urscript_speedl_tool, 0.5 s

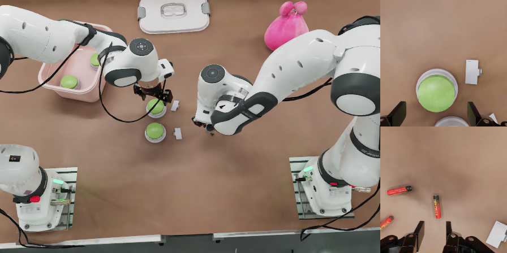R 59 1137 497, 0 100 0, -87 0 -48, 31. L -149 1118 578, 1 100 -1, 96 -1 -29, 84. Camera 1195, -1 92 39, 100 1 0

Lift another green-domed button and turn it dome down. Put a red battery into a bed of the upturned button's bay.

speedl(in_tool([-0.001, 0.004, 0.067, 0.00, 0.00, -0.21]), a=5) # right
rq_move(160) # right
speedl(in_tool([0.003, -0.006, 0.065, 0.00, 0.00, 0.00]), a=5) # left
rq_move(0) # left
